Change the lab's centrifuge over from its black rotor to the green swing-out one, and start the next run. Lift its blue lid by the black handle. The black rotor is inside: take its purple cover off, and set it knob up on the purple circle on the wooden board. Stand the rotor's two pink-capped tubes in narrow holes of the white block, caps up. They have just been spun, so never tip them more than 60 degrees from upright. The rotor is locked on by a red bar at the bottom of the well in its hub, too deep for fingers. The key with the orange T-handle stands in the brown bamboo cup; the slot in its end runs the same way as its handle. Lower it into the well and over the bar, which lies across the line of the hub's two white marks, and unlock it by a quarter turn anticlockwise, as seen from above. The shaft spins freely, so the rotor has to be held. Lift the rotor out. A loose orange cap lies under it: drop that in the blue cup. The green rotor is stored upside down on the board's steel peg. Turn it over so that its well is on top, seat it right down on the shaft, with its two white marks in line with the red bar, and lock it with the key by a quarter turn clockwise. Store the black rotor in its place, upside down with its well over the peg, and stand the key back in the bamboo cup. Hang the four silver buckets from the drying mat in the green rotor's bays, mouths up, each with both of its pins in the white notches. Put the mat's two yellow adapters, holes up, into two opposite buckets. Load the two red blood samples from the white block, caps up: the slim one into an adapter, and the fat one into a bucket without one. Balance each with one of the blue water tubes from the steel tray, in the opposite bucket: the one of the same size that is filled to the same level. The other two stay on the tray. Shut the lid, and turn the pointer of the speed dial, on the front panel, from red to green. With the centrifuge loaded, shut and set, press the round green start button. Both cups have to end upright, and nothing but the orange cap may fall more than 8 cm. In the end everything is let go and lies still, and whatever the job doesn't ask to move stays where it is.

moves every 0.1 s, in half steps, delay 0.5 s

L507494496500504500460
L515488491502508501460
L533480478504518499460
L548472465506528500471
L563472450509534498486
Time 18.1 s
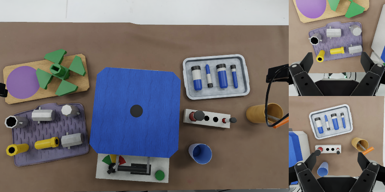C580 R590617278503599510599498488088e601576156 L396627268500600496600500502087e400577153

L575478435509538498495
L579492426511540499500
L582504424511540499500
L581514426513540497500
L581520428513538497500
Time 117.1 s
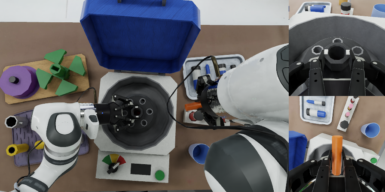C580 R536632264501600502524502403021e594577158 L496681262588547510511500401045e410581164

R395490491498510501490
R395490489498510501490
R401496491498512501490
R409498491498510501490
R428494491498510501490
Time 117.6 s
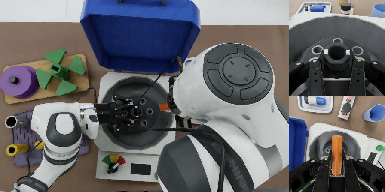C580 R517634263500600501519501402021e583581164 L496681262588547510511500401045e410581164

R442496491498508501490
R453496490499508502490
R460494487499506502490
R464492486499506504490
R468484487499506504490
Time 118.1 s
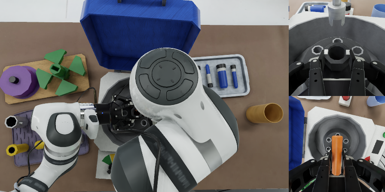C580 R501639263501600501515500401021e575585168 L496681262588547510511500401045e410581164

R473484491501506504490
R475484491501504504490
R475488491501504504490
R476490490501504504490
R476494490500504506490
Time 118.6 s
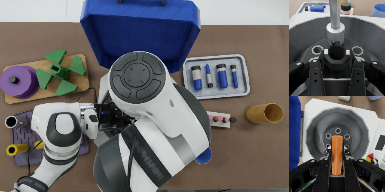C580 R497643263502600499513499401021e571588170 L496681262588547510511500401045e410581164

R476494490500504506490
R478494488501504504490
R478492488501504504490
R480492489501504504490
R480492489501504504490
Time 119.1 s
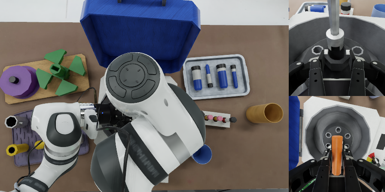C580 R496644263502600500513499401021e570588171 L496681262588547510511500401045e410581164

R480492489501504504490
R485492488
R492492492
R501492496
R506492500
R506492500
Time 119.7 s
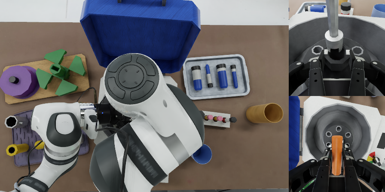C580 R495644263501600500512500401021e570588171 L496681262588547510511500401045e410581164

R506492500
R503492497
R503494497
R502494494
R501494496
